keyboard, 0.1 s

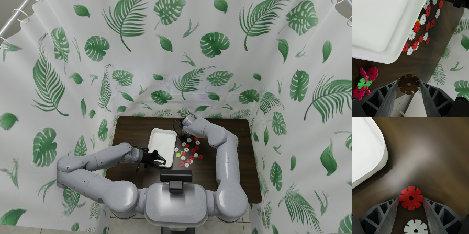R 42 1308 633, -15 98 15, 69 -1 72, 31. L -93 1202 404, 81 59 -2, 55 -75 38, 31. Camera 1320, -1 85 52, 100 1 0

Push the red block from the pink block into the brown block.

R> r12 s1 e1 j1 x6 L> w3 x7
